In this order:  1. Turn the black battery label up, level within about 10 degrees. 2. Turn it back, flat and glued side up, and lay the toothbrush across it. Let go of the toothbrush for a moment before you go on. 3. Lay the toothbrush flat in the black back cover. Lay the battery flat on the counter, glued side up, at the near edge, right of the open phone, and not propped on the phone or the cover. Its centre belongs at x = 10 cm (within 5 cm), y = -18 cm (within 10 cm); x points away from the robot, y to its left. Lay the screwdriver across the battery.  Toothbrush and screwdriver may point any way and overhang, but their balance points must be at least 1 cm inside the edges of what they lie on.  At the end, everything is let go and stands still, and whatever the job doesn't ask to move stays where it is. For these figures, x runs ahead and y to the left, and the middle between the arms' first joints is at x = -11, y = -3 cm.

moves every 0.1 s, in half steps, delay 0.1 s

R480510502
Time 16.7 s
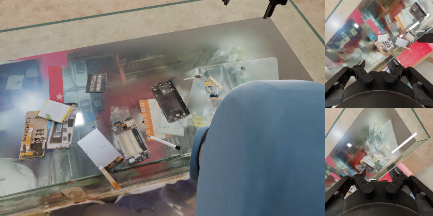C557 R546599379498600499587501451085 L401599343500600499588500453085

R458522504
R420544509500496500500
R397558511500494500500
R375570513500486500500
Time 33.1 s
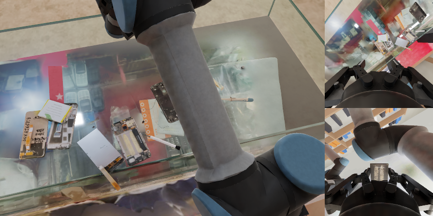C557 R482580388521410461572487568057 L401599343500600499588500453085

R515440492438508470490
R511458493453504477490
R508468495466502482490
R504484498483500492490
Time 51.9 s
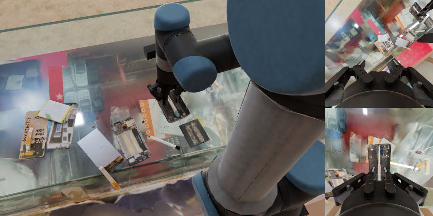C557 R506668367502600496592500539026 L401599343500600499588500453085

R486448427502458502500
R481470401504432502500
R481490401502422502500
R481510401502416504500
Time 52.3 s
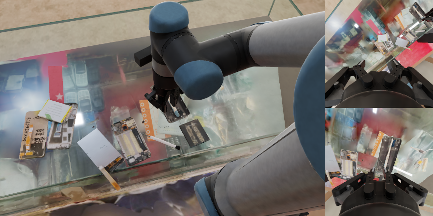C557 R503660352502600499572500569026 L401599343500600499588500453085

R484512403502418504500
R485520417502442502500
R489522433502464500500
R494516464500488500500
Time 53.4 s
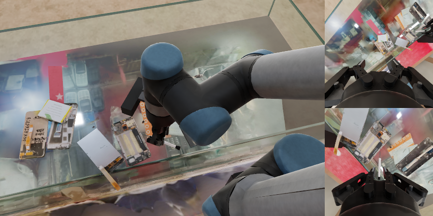C557 R500665334500600500538500593026 L401599343500600499588500453085

R502528502
R502526500500502500500
R500520500
R502516500
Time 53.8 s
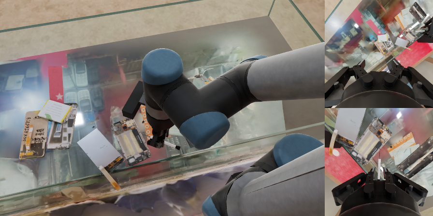C557 R500669335500600500538500592026 L401599343500600499588500453085

R502510500
R502506500
hold
hold
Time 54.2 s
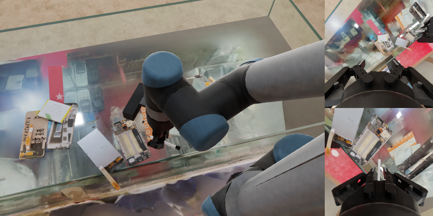C557 R500670335500600500538500592026 L401599343500600499588500453085

hold
hold
R500502500500500500474
R500500500500500500474
R500500500500500500475
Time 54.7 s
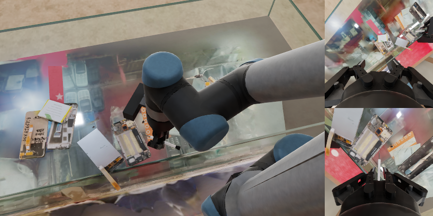C557 R500671335500600500539500592017 L401599343500600499588500453085

R500500500500500500490
R502478500500498500493
R504458500500496500493
R523440510500470500493
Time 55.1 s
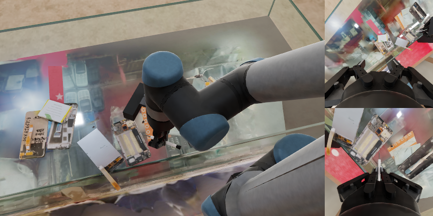C557 R500667334500600500537500593007 L401599343500600499588500453085

R542442518500448500493
R563458525500426502493
R571476527502422502493
R575502528502420502493
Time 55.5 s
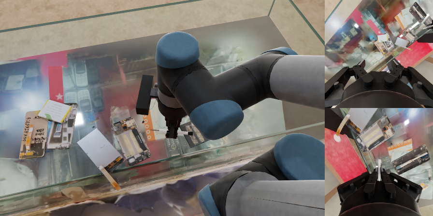C557 R510660338500600500499500600007 L401599343500600499588500453085

R575514526500422500493
R556530518500446500493
R536538512500470500493
R515536504500492500493
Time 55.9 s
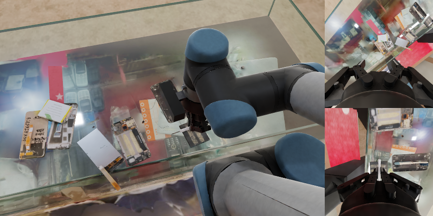C557 R521663341500600500464500593007 L401599343500600499588500453085

R506528501
R500516500
R500514500
R500508500
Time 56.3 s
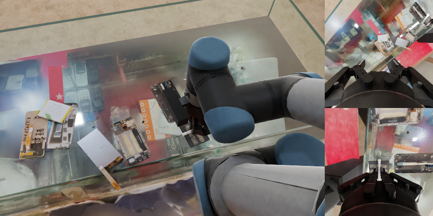C557 R522668342500600500461500592007 L401599343500600499588500453085

R500506498
hold
hold
hold
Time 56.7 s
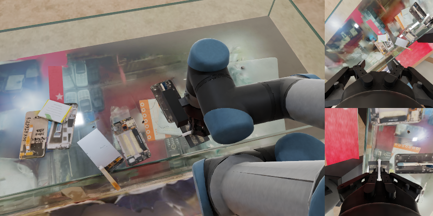C557 R522669342500600500461500592007 L401599343500600499588500453085

hold
R500500500500500500519
R500500500500500500519
R500500500500500500519
R500500500500500500509
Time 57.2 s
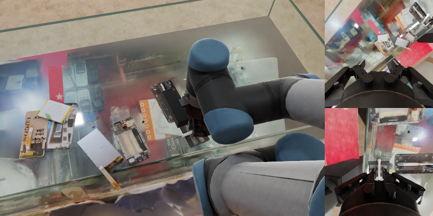C557 R522669342500600500461500592022 L401599343500600499588500453085

R500480500
R500460500
R500420504502500500516
R499396506502500500516
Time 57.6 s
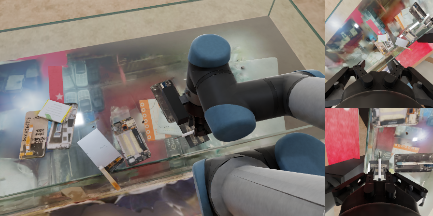C557 R522663341500600499461501592027 L401599343500600499588500453085

R496374517502500500539
R493374525500500500527
R493398527500500500527
R495424525500500500515
